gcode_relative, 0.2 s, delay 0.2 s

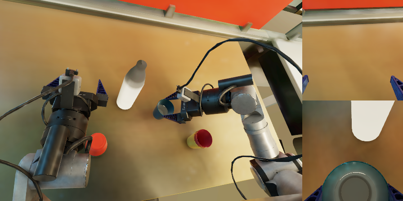R 374 -92 134, 19 64 -75, 96 -28 0, 74. L 439 218 221, 95 -15 -27, -15 -99 2, 103. Camera 158 198 716, 37 -35 -86, -13 -94 32

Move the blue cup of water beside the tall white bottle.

T1 G91 G1 X1.2 Y2.5 Z-14.1 A0.0 B-0.3 C0.4 S70.6
